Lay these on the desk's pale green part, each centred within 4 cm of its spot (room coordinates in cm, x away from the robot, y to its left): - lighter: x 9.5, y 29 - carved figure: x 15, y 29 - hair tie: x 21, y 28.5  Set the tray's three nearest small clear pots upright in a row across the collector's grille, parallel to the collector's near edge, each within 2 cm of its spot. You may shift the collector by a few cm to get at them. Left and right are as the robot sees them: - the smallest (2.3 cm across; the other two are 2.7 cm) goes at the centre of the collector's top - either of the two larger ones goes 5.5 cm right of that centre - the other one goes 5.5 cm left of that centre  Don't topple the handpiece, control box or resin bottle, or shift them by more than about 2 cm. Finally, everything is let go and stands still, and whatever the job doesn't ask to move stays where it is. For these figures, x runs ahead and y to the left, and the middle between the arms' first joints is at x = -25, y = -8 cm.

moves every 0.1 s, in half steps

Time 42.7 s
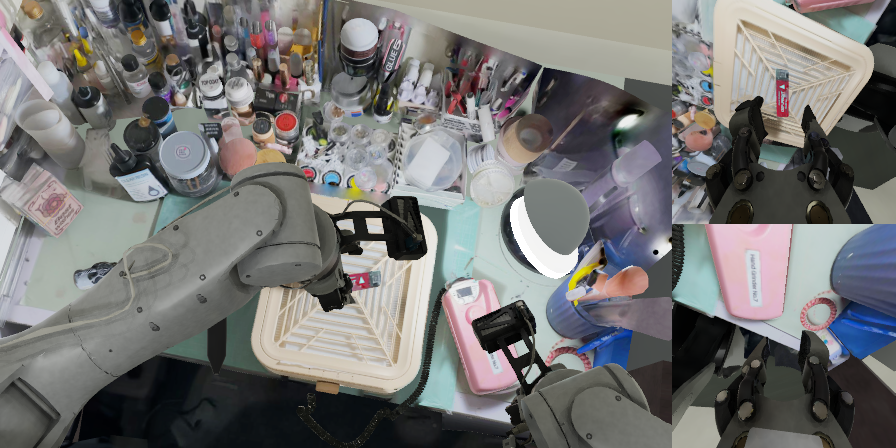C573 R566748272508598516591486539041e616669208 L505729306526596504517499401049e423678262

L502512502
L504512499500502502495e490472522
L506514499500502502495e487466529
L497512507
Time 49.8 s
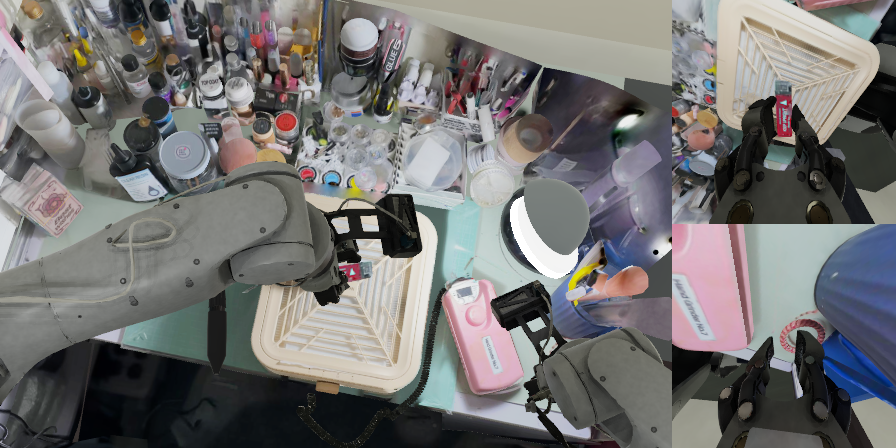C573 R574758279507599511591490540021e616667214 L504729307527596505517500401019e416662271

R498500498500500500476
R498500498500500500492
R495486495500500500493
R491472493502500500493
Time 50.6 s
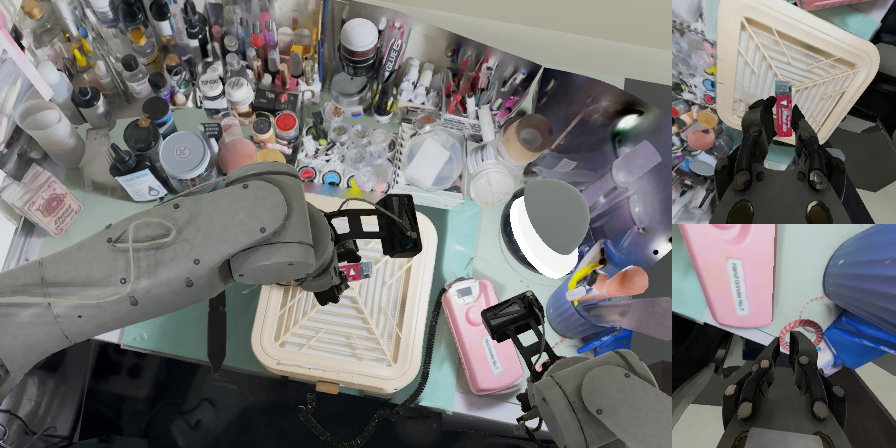C573 R568749274506599516591488539012e618664212 L504729307527596505517500401019e416662271

R478480479
R492494491
hold
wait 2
R482494503 L484502499
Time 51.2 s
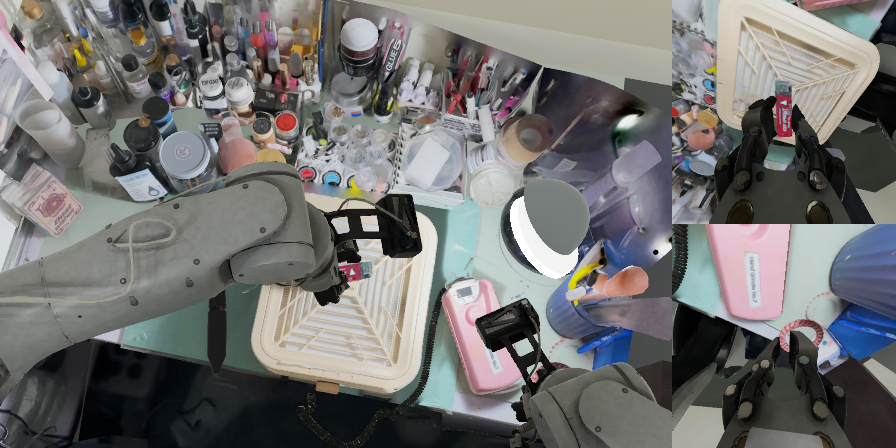C573 R566747272506598517591488539012e618664211 L504729307527596505517500401019e415662271

R469488509500496500490 L465504498502500500490
R446478518501494504490 L442510496
R435472524501494504490 L432510494502498502490
R429472525501492504490 L426510495
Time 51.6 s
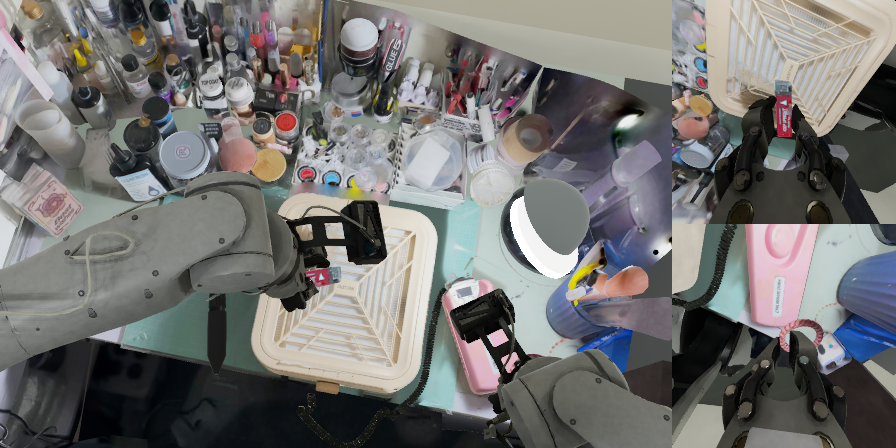C573 R559744275505599516590489541012e616666216 L494731306527596506517501401019e407661268

R429472525501492504490 L428510496502500502490
R431474526501494504490e474494559 L426512497
R431474526501494506490e473488564 L426512495502500502490
R434474530503492504490 L426512495
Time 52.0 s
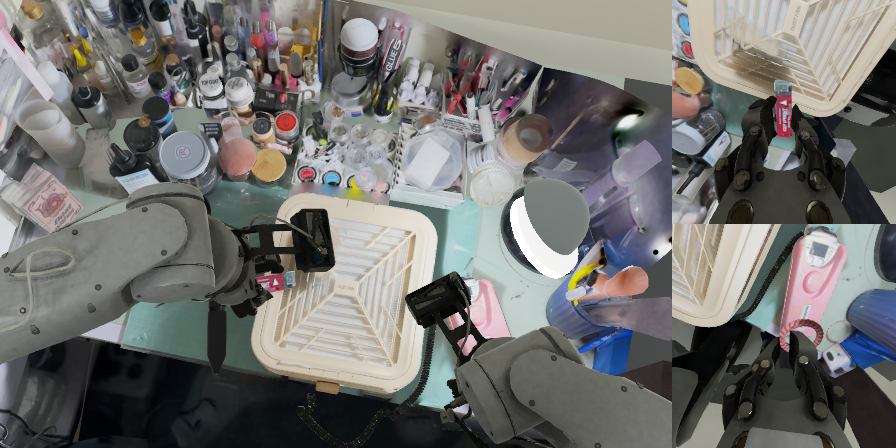C573 R544739279501599516589492545011e609667228 L478733305526596507517503401019e395659261

R434476528502494502490 L428512492502500502490
R429478525501494504490 L428514492
R429478525501492504490e462484559 L426516493503500504490
R431480526501494504490e460476562 L426516493
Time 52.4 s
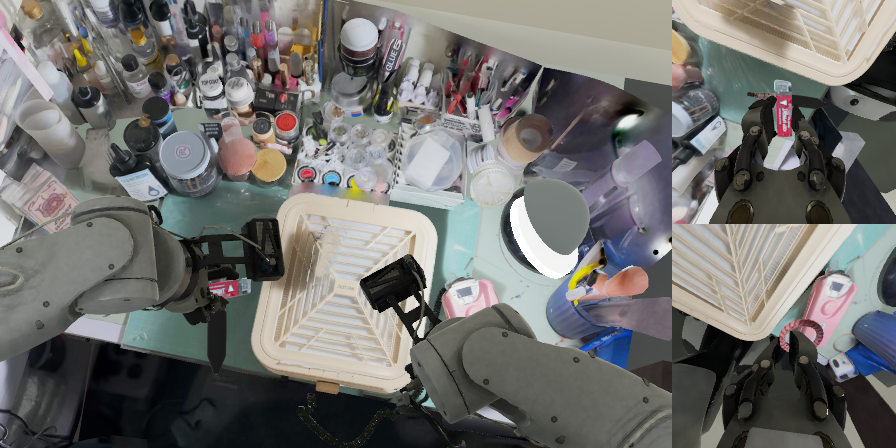C573 R531735284498599516587494549011e602666238 L464736303525596509516505401019e385655255

R434480530502492502490 L429516490503500504490
R432484528503494504490 L427520490
R429486525501494504490 L429520488
R429488525501494504490e449480547 L427522488501498504490
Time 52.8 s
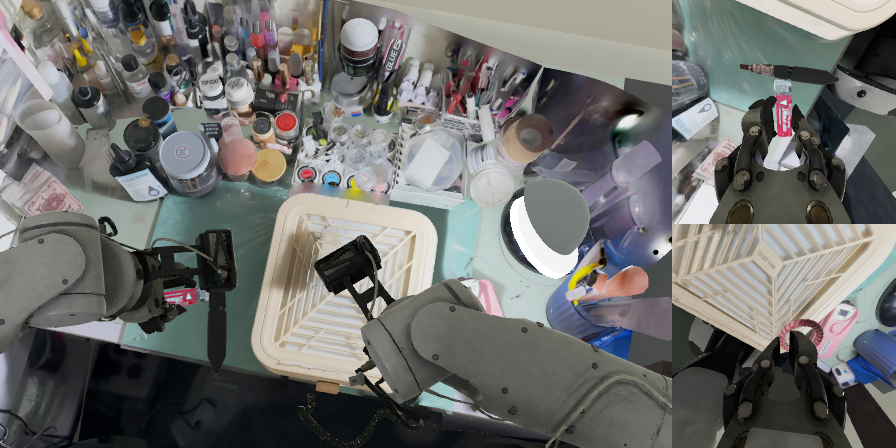C573 R518732289495599516585496552011e593665246 L450739302524597510516506402019e379651248

R428488527503494504490e449474547 L427522488501500506490
R432490530504492501490 L429524486
R430492527503492504490 L429524488499500506490
R429496525501494504490 L427526488499498506490
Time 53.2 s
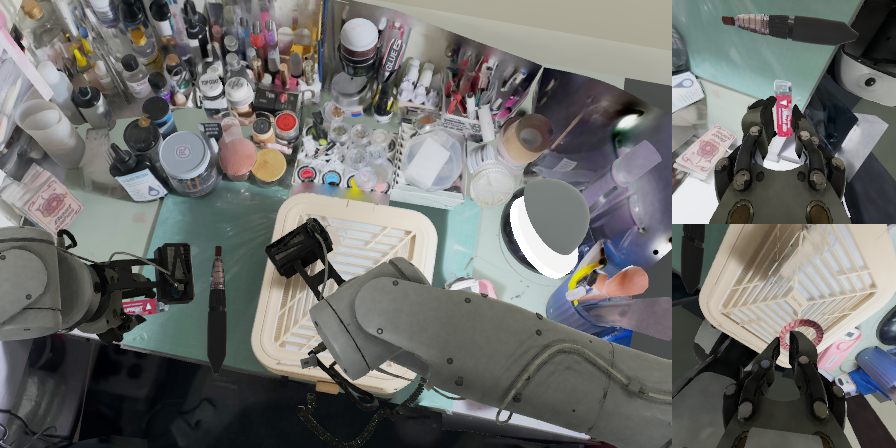C573 R505731294493598518583496556011e582662254 L437743299521597510515507401019e374647242

R429496525500494502490e437482533 L429526488501500504490e482490469
R446512518496496489490e421470538 L425528489e485492470
R468528514491498473490 L427530490499498504490
R483536505492498479490 L440540506491498497490
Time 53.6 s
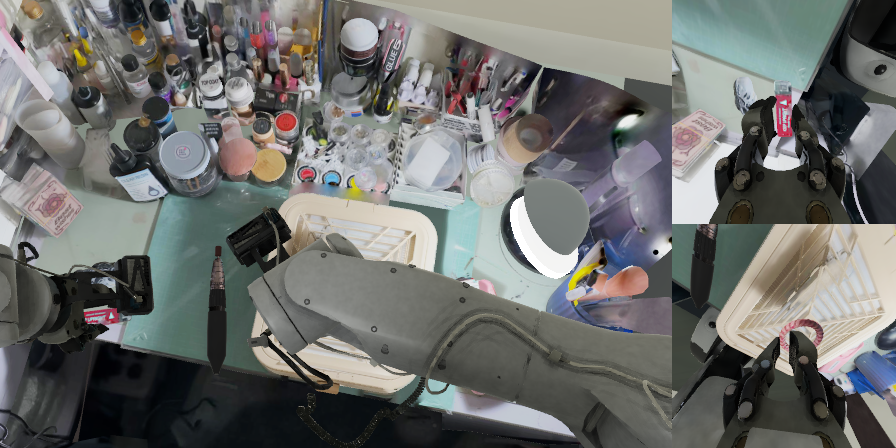C573 R497735297502599513581491557011e568658260 L424749297520597509515506401019e372646238

R486534500496498489490 L455548520486500490490
R496522499499500494520e479486508 L474548523491498493490
R497508496500500498520e490476510 L488540514495498497490
R501478504505498505516 L499522504498500498514
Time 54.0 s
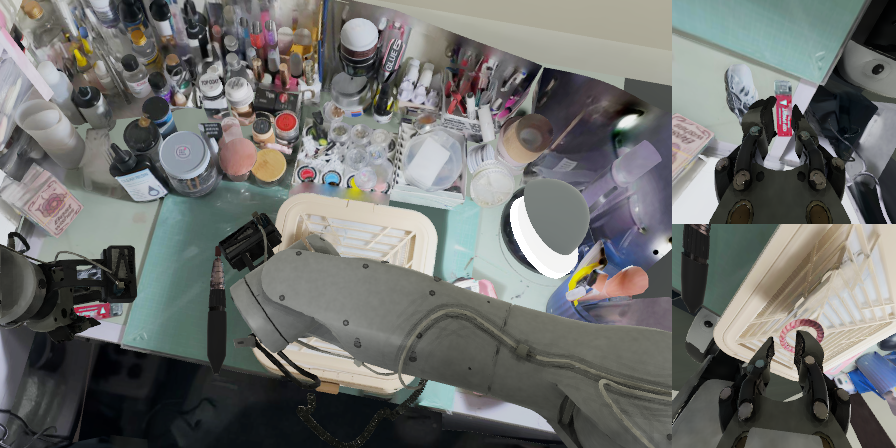C573 R496738297505599512581489558029e565657261 L419757301525597504515500401020e374650240

R499456504506498513500 L496510501500500500510
R513452504510502523500 L501480492505500503507
R529458505515506526500 L505456483508500509500
R555474501515512518500e593498472 L523448480510496508500
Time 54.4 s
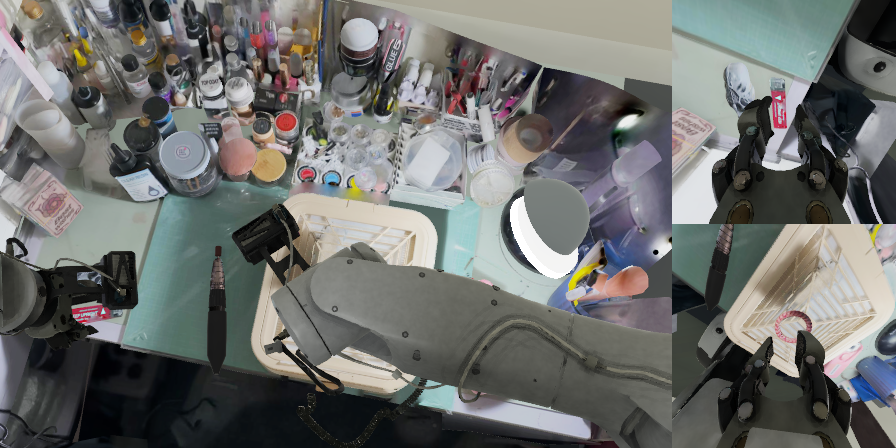C573 R499730298491597521583496555030e577655258 L420753299521597507516504401028e372647239

R564484497512516510500 L544454482511490506500
R570490496511516506500 L559464490508486499507
R571490498511516506500 L566472495503484493507
R570492494511516506500 L567476500503482491509
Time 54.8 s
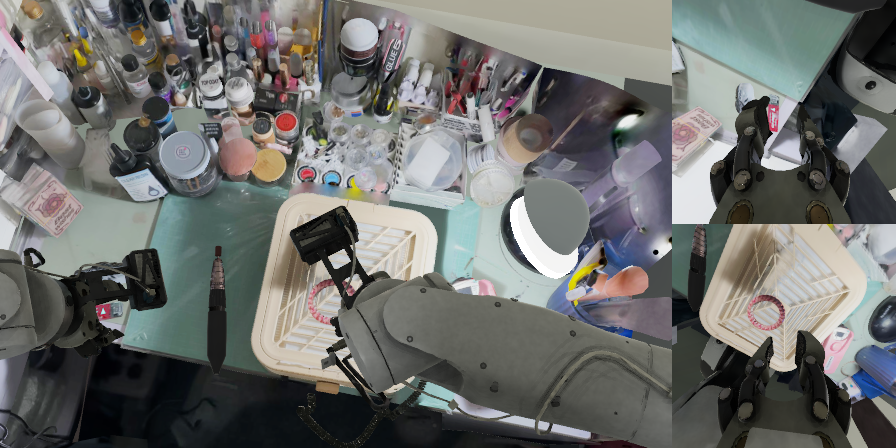C573 R512727298489594531589496545030e592655252 L432746297521597514528508404035e372646238

R568492496511516506500 L571476502503484491506
R568492496511516504500e559518445 L570478504503484491508
R570490496511518504500e556522439 L572478504503482491506
R568492492509518507500 L572478504503482491508
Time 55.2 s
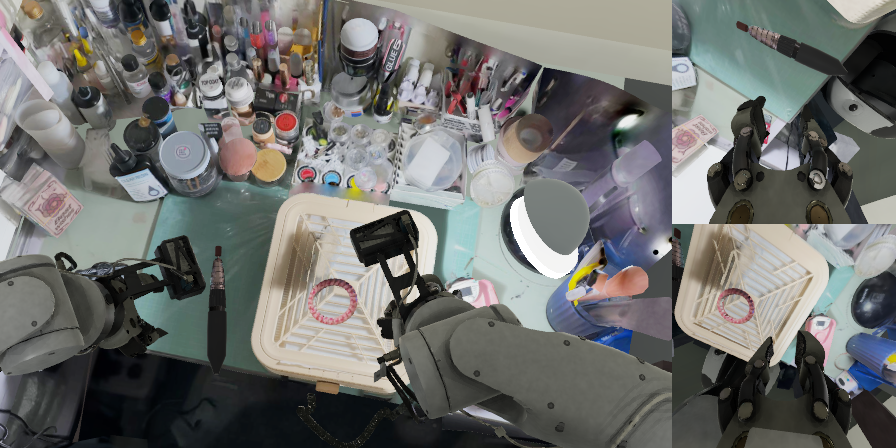C573 R525725298490591540594496534030e604658241 L445742297524595519541508409045e374650240

R568492494511516506500 L574476503503482491506
R570492496511516506500 L574478503503482491508
R570492494511516506500 L573478501504482489506e522540510
R572492494511518506500 L573480501504482489509e526544508
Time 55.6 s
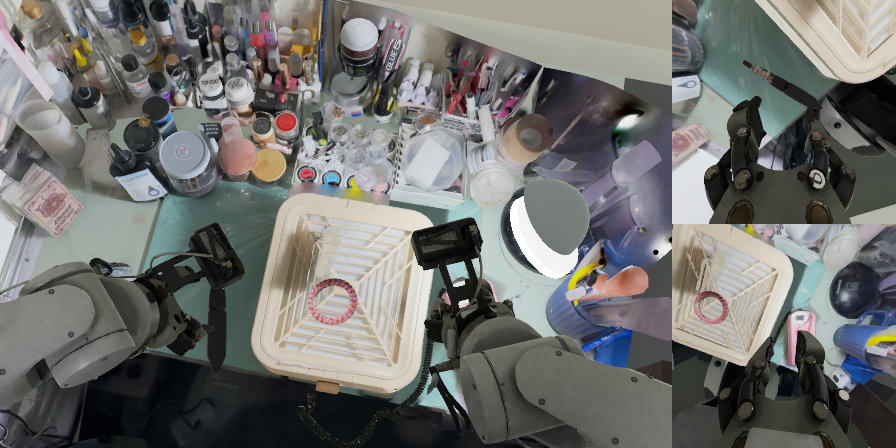C573 R539723297490586549597498523030e613658229 L460737298527593525554507416055e378656243

R572492494511518504500e536510427 L573482497503482491506
R560494496509514505500e527510436 L573482499503482491508
R545498492505512505500 L573482501505482491506
R525500494502506502500 L573484501505482491509
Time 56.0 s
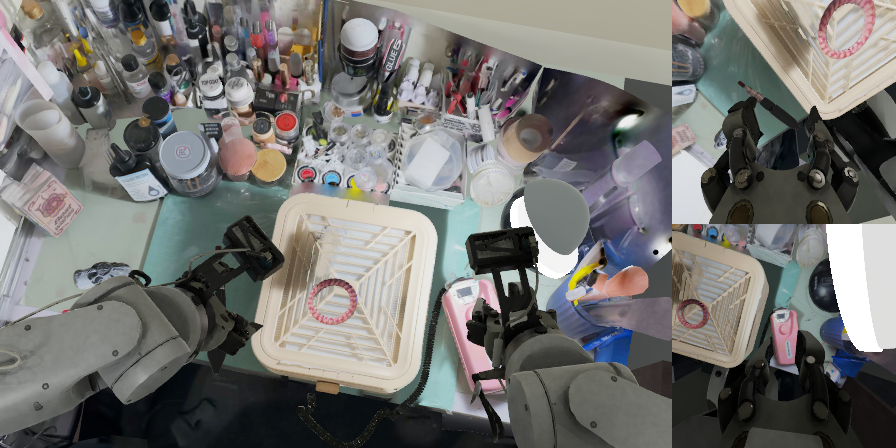C573 R549722297493583555599499514030e618659218 L474734299528591532567506426065e385664247

R510500496 L575484497502482489506
L575484497502482489509
L569484498505482491506
L544490498503490495500e536532506
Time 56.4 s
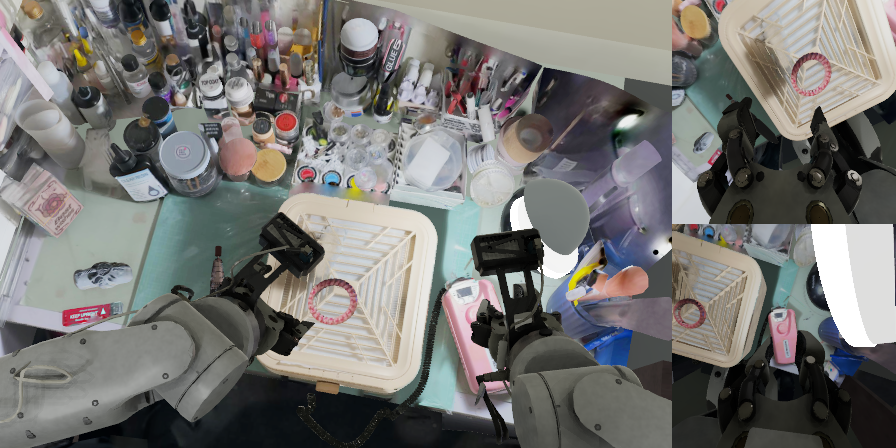C573 R550722297493583555599499514030e619659217 L487731299529588538576503435074e394671250

Re497514492 L536494500502492498506e533528502
Re497514492 L535496502501488496506
R496502499 L538494499501490494500
R496500499 L526498498502492498500
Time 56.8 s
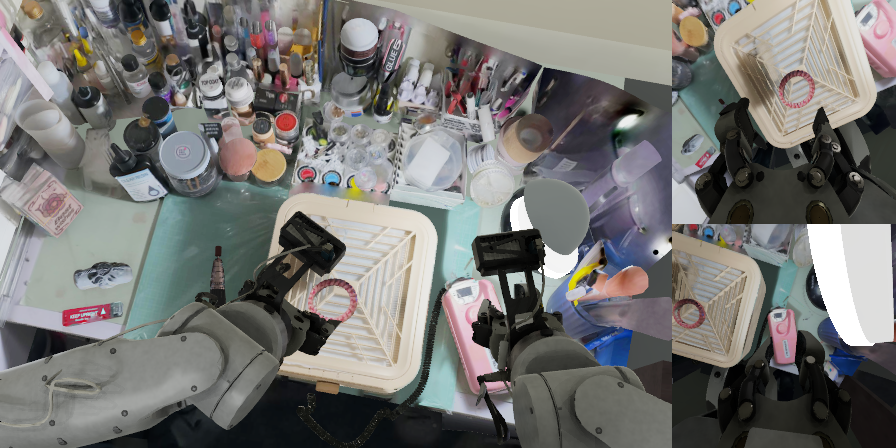C573 R550722297493583556599499514030e618660216 L494730299529586541580502441080e400676251

L516498499
L516498499500496498500
L513498502
L514498502502496498500
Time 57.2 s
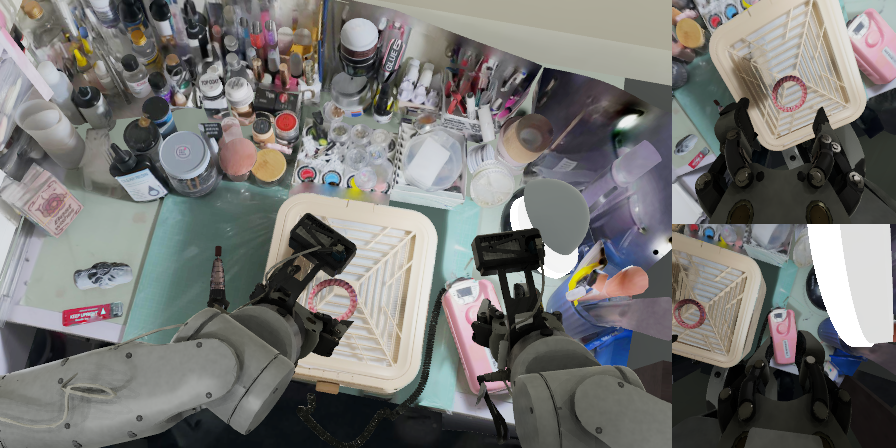C573 R550722297493583556599499514030e618661216 L497729299529586542582501443080e403677252

Re495514495 L513498502502494500500e517518493
Re495516493 L514498500e519518493
R496502499 L514500500500496498500
L507500503
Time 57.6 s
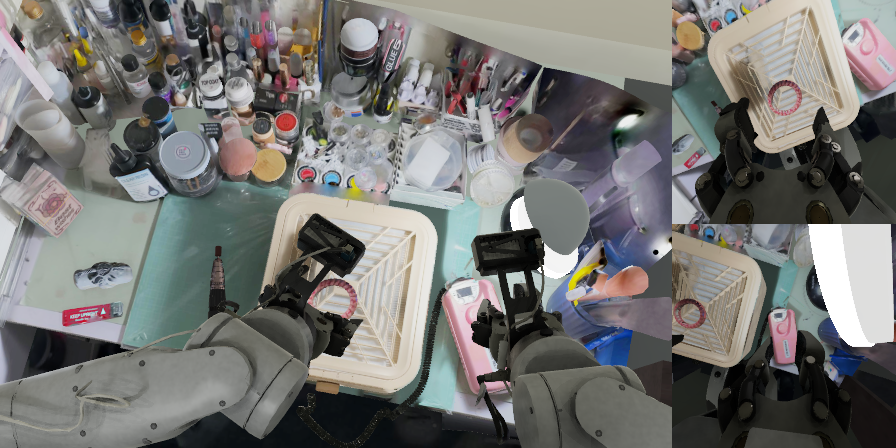C573 R550722297493583555599499514030e618662215 L499729298528585544583501445080e405679251

hold
hold
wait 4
L502504502
L503510504
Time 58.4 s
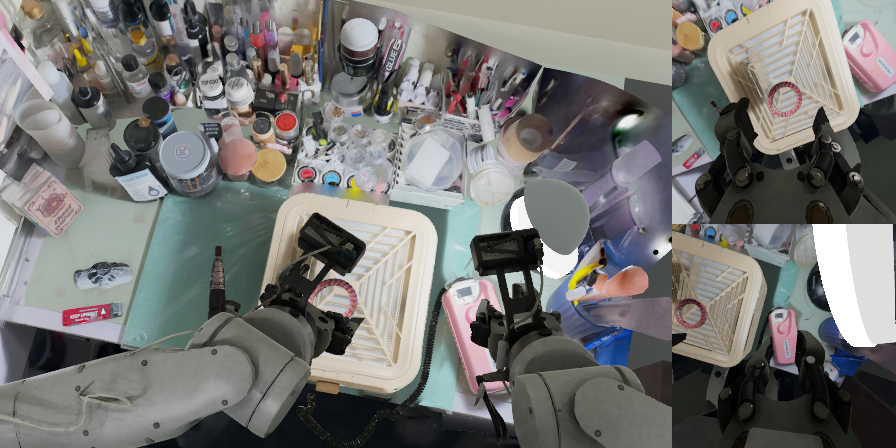C573 R550722297493583555599499514030e618662215 L500729299528585544584501446080e406680251

L502510502
L502512502
L505512503
L504512501e510514488
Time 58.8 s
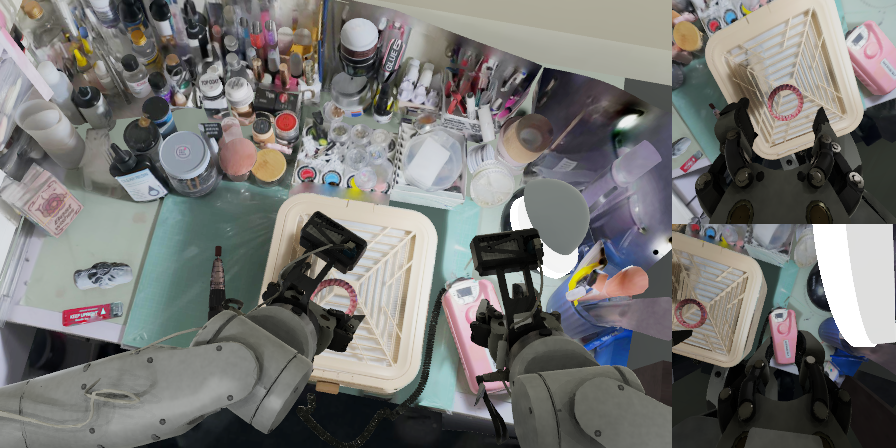C573 R550722297493583555599499514030e618662215 L500731300528585545584501446080e407681250

L504510499e510516486
L504514499
L502512502498500500500
L503510504
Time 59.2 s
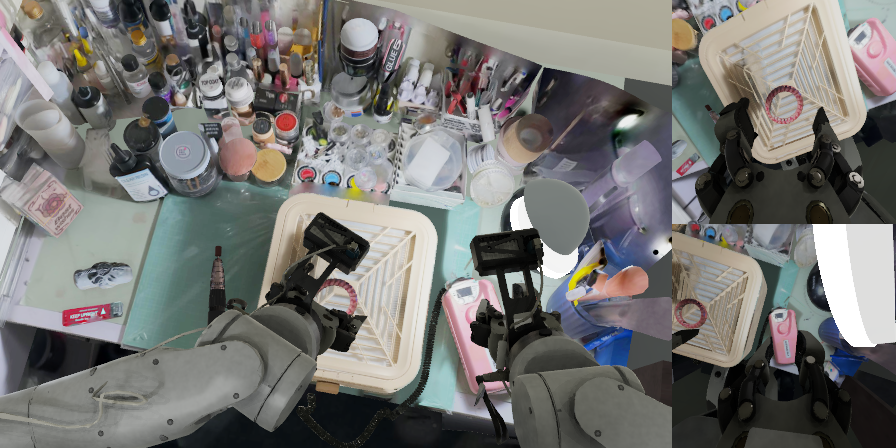C573 R550722297493583555599499514030e618662215 L501733301528585544584501446080e408683249

L505510503
L504510501
L502512500
L502514498e506512487
